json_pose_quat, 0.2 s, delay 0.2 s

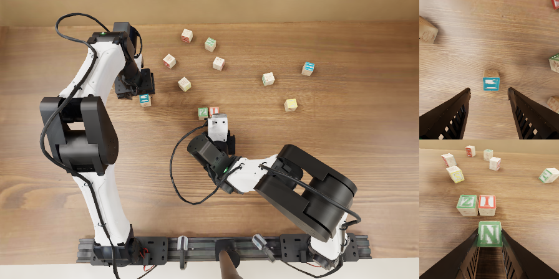R 348 12 19, 83 0 -56, 2 -100 3, 29. L 452 246 56, 3 0 -100, 15 -99 0, 58. Camera 65 30 786, 31 0 -95, -2 -100 -1
{"right": {"position": [0.348, 0.012, 0.019], "rotation": [0.007, 0.882, 0.018, 0.471], "gripper": 0.029}, "left": {"position": [0.452, 0.246, 0.056], "rotation": [0.001, 0.997, 0.077, 0.014], "gripper": 0.058}}

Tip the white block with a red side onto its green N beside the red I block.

{"right": {"position": [0.366, 0.016, 0.021], "rotation": [-0.002, 0.882, 0.015, 0.471], "gripper": 0.019}, "left": {"position": [0.451, 0.243, 0.037], "rotation": [0.001, 0.997, 0.076, -0.001]}}
